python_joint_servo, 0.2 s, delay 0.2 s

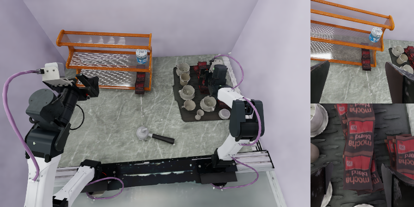R joints -3 103 59 10 2 1, 481 -334 101, 84 -8 -54, -9 -100 0, 78. L joints -14 51 79 -33 -5 -13, 276 245 442, 99 -15 -8, -13 -96 24, 88. Camera -100 17 957, 45 -3 -89, -7 -100 0
right.servo_j([-0.054, 1.790, 1.034, 0.181, 0.030, 0.016])
right.gripper.move(0.078)
left.servo_j([-0.247, 0.892, 1.375, -0.572, -0.089, -0.235])
left.gripper.move(0.088)

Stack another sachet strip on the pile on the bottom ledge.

right.servo_j([-0.048, 1.859, 0.964, 0.316, 0.042, 0.024])
